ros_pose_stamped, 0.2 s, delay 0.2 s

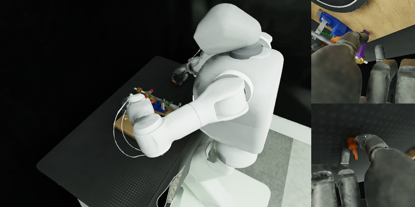R 427 -323 17, 10 24 -97, -91 40 0, 21, tips -41 -82 195, -37 -107 193, -21 -77 97, -3 -80 91, 17 -87 79. L 457 137 149, 1 -26 -97, 100 -7 3, 22, tips -43 85 193, -41 112 193, -20 80 101, 0 82 92, 19 85 84. Camera -75 837 1086, 35 -61 -71, -86 -51 1
right_pose: {position: {x: 0.4275, y: -0.3232, z: 0.0170}, orientation: {x: -0.541, y: 0.831, z: 0.072, w: 0.107}}
right_gripper: {position: 0.0208}
right_thumb: {thumb_x: -0.0413, thumb_y: -0.0815, thumb_z: 0.1949}
right_index: {index_x: -0.0375, index_y: -0.1073, index_z: 0.1933}
right_middle: {middle_x: -0.0214, middle_y: -0.0766, middle_z: 0.0970}
right_ring: {ring_x: -0.0030, ring_y: -0.0801, ring_z: 0.0912}
right_little: {little_x: 0.0171, little_y: -0.0867, little_z: 0.0793}
left_pose: {position: {x: 0.4566, y: 0.1374, z: 0.1489}, orientation: {x: 0.725, y: 0.676, z: -0.085, w: 0.099}}
left_gripper: {position: 0.0215}
left_thumb: {thumb_x: -0.0427, thumb_y: 0.0850, thumb_z: 0.1935}
left_index: {index_x: -0.0408, index_y: 0.1121, index_z: 0.1929}
left_middle: {middle_x: -0.0203, middle_y: 0.0797, middle_z: 0.1005}
left_ring: {ring_x: 0.0000, ring_y: 0.0818, ring_z: 0.0915}
left_little: {little_x: 0.0189, little_y: 0.0855, little_z: 0.0839}

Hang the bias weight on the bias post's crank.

right_pose: {position: {x: 0.4282, y: -0.3207, z: 0.0102}, orientation: {x: -0.543, y: 0.830, z: 0.073, w: 0.107}}
right_gripper: {position: 0.0227}
right_thumb: {thumb_x: -0.0410, thumb_y: -0.0823, thumb_z: 0.1945}
right_index: {index_x: -0.0372, index_y: -0.1064, index_z: 0.1929}
right_middle: {middle_x: -0.0214, middle_y: -0.0767, middle_z: 0.0970}
right_ring: {ring_x: -0.0029, ring_y: -0.0801, ring_z: 0.0913}
left_pose: {position: {x: 0.4565, y: 0.1376, z: 0.1489}, orientation: {x: 0.725, y: 0.676, z: -0.085, w: 0.098}}
left_gripper: {position: 0.0249}
left_thumb: {thumb_x: -0.0425, thumb_y: 0.0855, thumb_z: 0.1932}
left_index: {index_x: -0.0406, index_y: 0.1116, index_z: 0.1926}
left_ring: {ring_x: 0.0000, ring_y: 0.0818, ring_z: 0.0916}
